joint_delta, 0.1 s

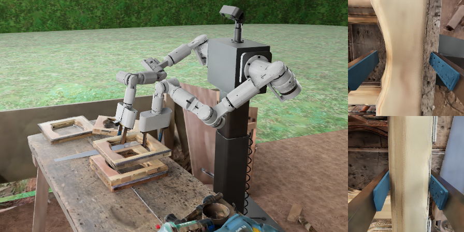R joints -27 98 50 -42 26 84 21, 585 -121 118, 26 5 -96, 19 -98 0, 45. L joints -137 -110 155 -66 -38 86 8, 444 -22 129, 5 -28 -96, -98 -19 0, 80. Camera 944 1679 913, -32 -88 -34, -94 34 0

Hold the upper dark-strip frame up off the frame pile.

R500500500500500500500455 L520492484505527503514494
